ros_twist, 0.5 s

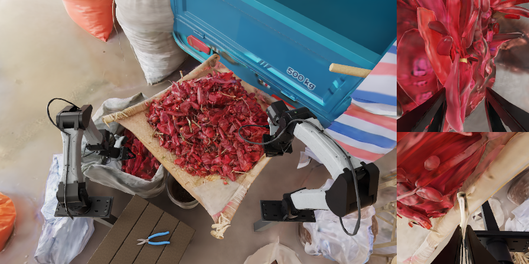R 187 -313 610, -4 9 -100, -5 -100 -9, 7. L 321 325 239, 14 -64 -75, -13 -77 63, 48. Camera -193 -25 1428, 50 -1 -87, 2 -100 3

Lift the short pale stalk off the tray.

right_twist: {linear: {x: 0.001, y: 0.001, z: -0.002}, angular: {x: -0.01, y: 0.01, z: -0.01}}
right_gripper: {position: 0.004}
left_twist: {linear: {x: 0.000, y: 0.000, z: 0.000}, angular: {x: 0.00, y: 0.00, z: 0.00}}
left_gripper: {position: 0.049}
